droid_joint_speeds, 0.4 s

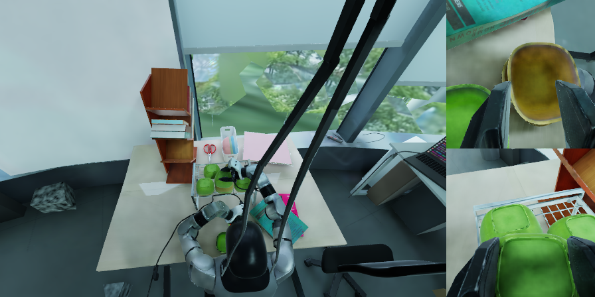R joints -97 -27 42 54 46 30 62, 403 54 259, 21 92 -34, 97 -22 -1, 48. L joints -66 36 -40 -14 -60 74 -39, 208 -51 104, -24 -71 -66, -94 0 35, 31. Camera -115 66 1021, 67 -3 -74, -6 -100 -1

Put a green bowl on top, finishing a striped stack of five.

[0.00, 0.00, 0.00, 0.00, 0.00, 0.00, 0.00, 0.95, 0.04, -0.15, -0.22, 0.23, 0.24, -0.29, -0.08, 0.65]
